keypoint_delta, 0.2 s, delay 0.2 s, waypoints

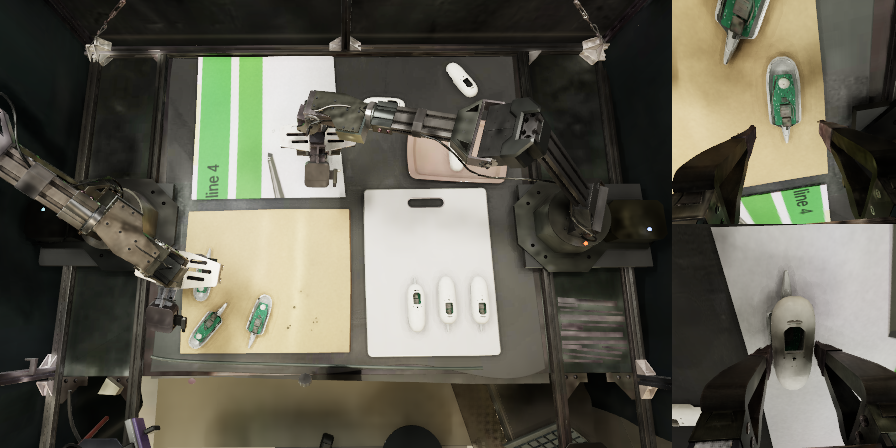R -39 944 377, -2 100 0, -100 -2 -1, 36. L -282 919 109, 0 100 -1, -99 0 13, 56. Camera 986, 0 98 22, 100 0 0

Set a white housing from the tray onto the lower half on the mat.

R502508500498499498509501498 L500500500496500501505500499
